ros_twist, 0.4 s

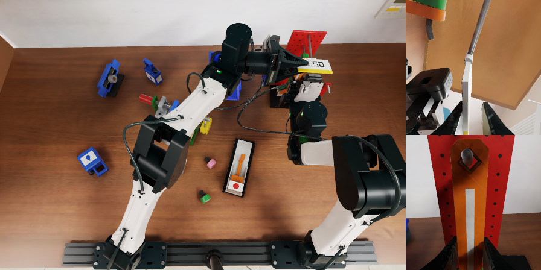R 494 -249 152, 99 -9 -5, -9 -100 0, 22. L 448 -210 278, -9 -100 0, 29 -2 96, 16. Camera 56 36 790, 37 1 -93, -1 -100 -1

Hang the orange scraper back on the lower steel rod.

right_twist: {linear: {x: 0.000, y: -0.001, z: -0.001}, angular: {x: 0.00, y: -0.02, z: -0.01}}
right_gripper: {position: 0.044}
left_twist: {linear: {x: 0.000, y: 0.000, z: 0.000}, angular: {x: 0.00, y: 0.00, z: 0.00}}
left_gripper: {position: 0.015}
